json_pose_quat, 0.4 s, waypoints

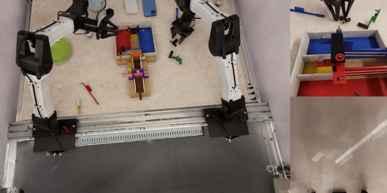R 418 -222 14, -18 20 -96, -76 -66 0, 46. L 435 89 99, -2 -90 -43, -99 -4 14, 31. Camera -143 -11 912, 28 -2 -96, -8 -100 0
{"right": {"position": [0.418, -0.222, 0.014], "rotation": [0.056, -0.901, 0.411, 0.125], "gripper": 0.046}, "left": {"position": [0.435, 0.089, 0.099], "rotation": [0.409, 0.635, -0.559, 0.342], "gripper": 0.031}}

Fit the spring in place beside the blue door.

{"right": {"position": [0.417, -0.221, 0.015], "rotation": [0.060, -0.899, 0.414, 0.127], "gripper": 0.001}, "left": {"rotation": [0.409, 0.635, -0.559, 0.341], "gripper": 0.032}}
